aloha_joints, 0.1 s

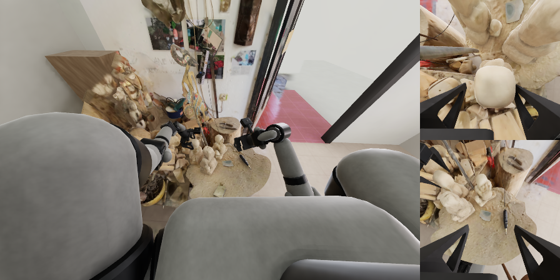R joints 5 19 -7 -140 38 90 19, 487 -120 248, 55 20 -81, 34 -94 0, 89. L joints -34 8 -2 -41 -49 -15 -76, 612 170 113, 0 -43 -90, -100 4 -2, 89. Torso joints 630. Base. Camera 63 60 709, 70 -1 -72, -1 -100 0
[-0.595, 0.132, -0.035, -0.724, -0.848, -0.260, -1.335, 0.98, 0.096, 0.332, -0.125, -2.451, 0.662, 1.563, 0.337, 0.99, 0.630, 0.000, 0.000, 0.000]

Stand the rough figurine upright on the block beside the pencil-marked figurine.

[-0.579, 0.104, 0.019, -0.724, -0.914, -0.276, -1.351, 0.52, 0.096, 0.332, -0.125, -2.451, 0.662, 1.563, 0.337, 0.99, 0.630, 0.000, 0.000, -0.001]
